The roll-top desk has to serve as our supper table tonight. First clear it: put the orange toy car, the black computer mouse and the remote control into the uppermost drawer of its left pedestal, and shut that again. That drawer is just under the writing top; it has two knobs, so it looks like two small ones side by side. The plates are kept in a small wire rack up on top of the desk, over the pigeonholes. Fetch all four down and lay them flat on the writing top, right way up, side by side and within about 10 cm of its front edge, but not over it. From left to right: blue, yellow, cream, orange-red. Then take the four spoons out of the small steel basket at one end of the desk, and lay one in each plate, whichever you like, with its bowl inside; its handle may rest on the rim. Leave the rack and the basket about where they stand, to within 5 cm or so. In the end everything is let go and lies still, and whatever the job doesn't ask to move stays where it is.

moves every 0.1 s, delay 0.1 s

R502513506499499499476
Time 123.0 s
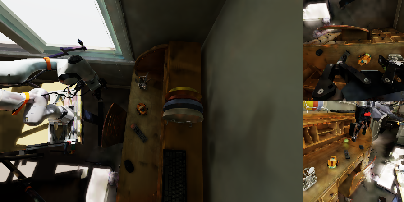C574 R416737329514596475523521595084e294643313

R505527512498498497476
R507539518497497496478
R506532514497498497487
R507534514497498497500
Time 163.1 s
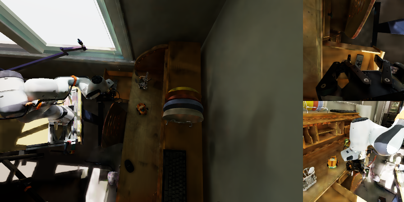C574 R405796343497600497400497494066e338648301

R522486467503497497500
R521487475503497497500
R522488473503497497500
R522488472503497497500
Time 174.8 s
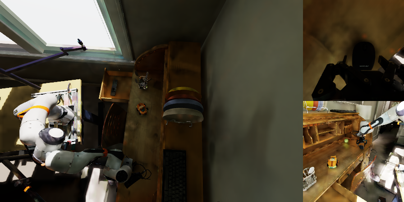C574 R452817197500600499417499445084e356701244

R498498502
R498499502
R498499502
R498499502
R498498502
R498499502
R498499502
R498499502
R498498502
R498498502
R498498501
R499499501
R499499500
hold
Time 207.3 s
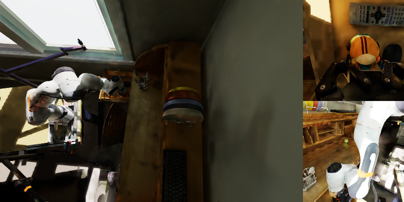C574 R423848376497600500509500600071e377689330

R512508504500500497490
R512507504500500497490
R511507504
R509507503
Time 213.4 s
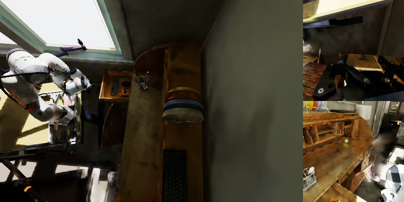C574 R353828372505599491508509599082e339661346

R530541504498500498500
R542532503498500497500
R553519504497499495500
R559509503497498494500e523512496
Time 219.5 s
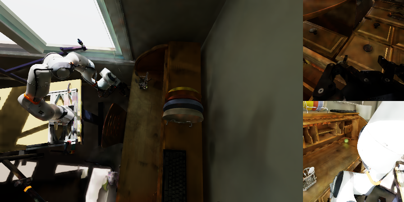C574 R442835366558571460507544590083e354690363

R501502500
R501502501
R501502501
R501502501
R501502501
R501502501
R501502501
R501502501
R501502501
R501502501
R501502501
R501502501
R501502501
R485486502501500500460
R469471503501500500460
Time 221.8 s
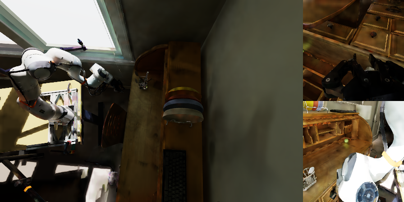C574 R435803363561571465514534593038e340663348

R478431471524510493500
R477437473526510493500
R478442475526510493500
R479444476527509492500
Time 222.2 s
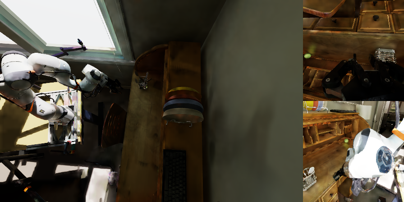C574 R434783355566571475526510596038e332650328

R480445477527509492500
R482445477527509493500
R482445477527509493500
R484446477528509493500
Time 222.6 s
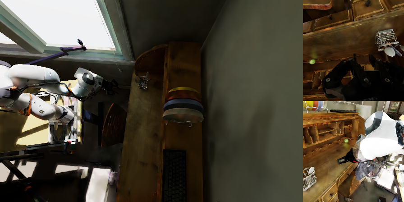C574 R434767348571568484536484592038e323644309

R484447477528508493500e448500427
R485449478528508494500e448505432
R487450478528508494500
R489451480528508494500
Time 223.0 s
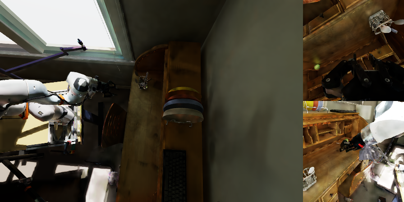C574 R434751340576565494542458580038e312644291

R490453480528507495500
R492455480528507495500
R493457480528506496500e464526439
R495459481529506496500e469531437
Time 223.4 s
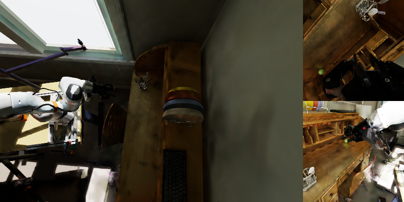C574 R436736332580560503545436563038e302648277

R496460483530505497500
R497461486531504497500
R500461488530504498500e482541440
R504462488530503498500e488544441
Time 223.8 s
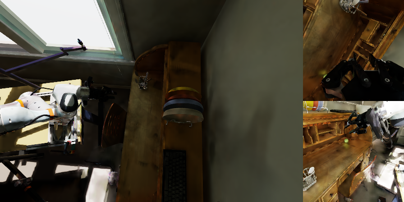C574 R438724323583554511546421540038e295655263

R507462490531503499500
R509464489531502500500
R510464489531501500500e501548451
R513465488531501501500e505549453
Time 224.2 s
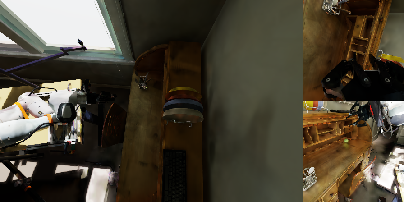C574 R441714316585548520546412513038e292665251

R514466489531500501500
R515468489531499501500
R516470489530498501500
R519471488530498502500e516540469
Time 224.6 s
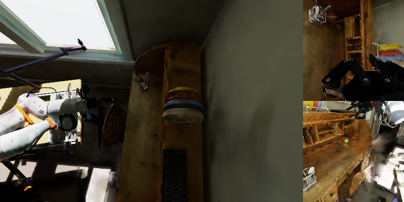C574 R447704309586541530547413485038e294675242

R521472488530498502500e519540471
R523472488530497503500
R523474488530497503500
R525475488530496503500
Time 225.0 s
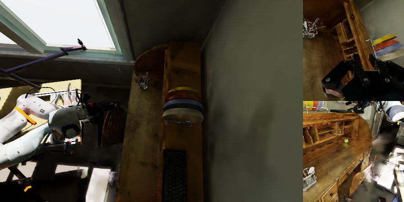C574 R453696302586535538549423460038e297684235

R526477488530496504500
R528479487530495505500
R529482487530495506500
R531484487529494506500e537553482
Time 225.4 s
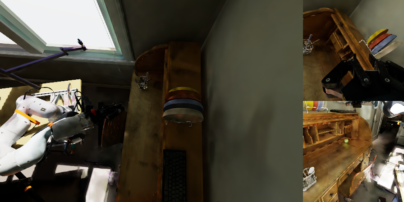C574 R461688294585526546552439440038e304694230

R532486488529494507500
R533487488529493508500
R534488488529493508500
R536489487529492508500
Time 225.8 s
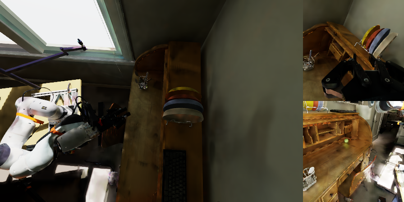C574 R471683286582519553556461427038e313705226

R537488487529491508500e543534500
R537488487528490508500e543527503
R538488487527490509500
R538488488526490509500
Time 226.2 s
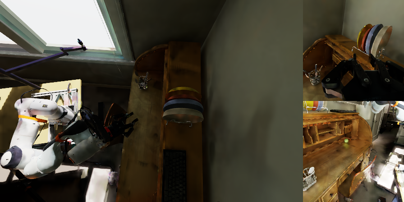C574 R481681278578510561562488423038e323713226

R539487488527490509500
R540488488527490509500e545511513
R540490487528490509500e544506515
R538490488526491508500
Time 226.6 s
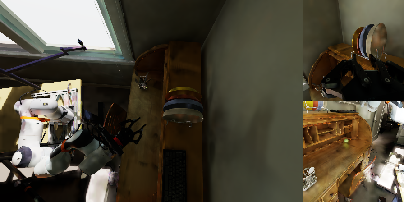C574 R492678271574501567567515427038e333716229

R534490490522492507500
R530491494518492506500
R521494500513493504500e524493512
R517495502512494503500e520490511
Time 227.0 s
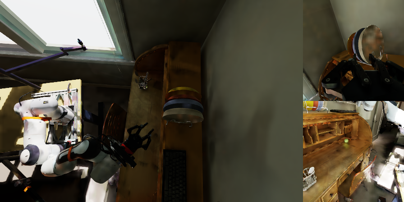C574 R500675266571492570568532434038e342716232

R515496503510494503500
R514498503507495504500
R514499504506496504500
R514500505505496503500
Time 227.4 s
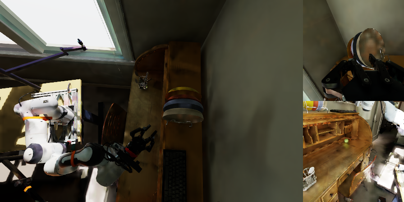C574 R503674263570486571569540440038e345716234

R514500506505496504500e513483510
R513500506505496504500e512481510
R513500506504496503500
R510500508501497502500
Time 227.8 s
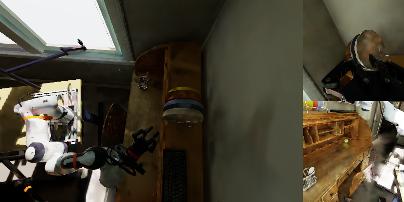C574 R506673262569483571569546444038e348715235

R508501509500497502500
R506503511499497501500
R505504512499497501500
R504504512
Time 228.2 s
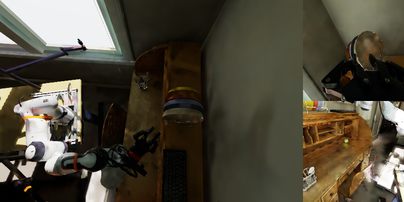C574 R507672261569483571569547445038e349713236

R504504512
R504503510
R503502507
R502501503
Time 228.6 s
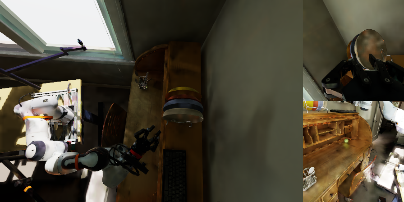C574 R508673264567484572570547446038e350712237

hold
hold
hold
hold
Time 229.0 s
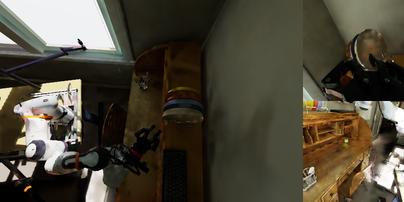C574 R508673264567484572570547446038e350711238

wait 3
R507496510500501500500
R515491519
R522487528499502500500
R528484530499504500500
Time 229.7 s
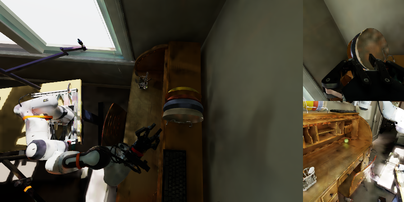C574 R510673268566484573571546446038e352711239

R524486520499504500500
R524490516500504501500
R522494511500504501500e516486517
R522496509500504501500e515488516
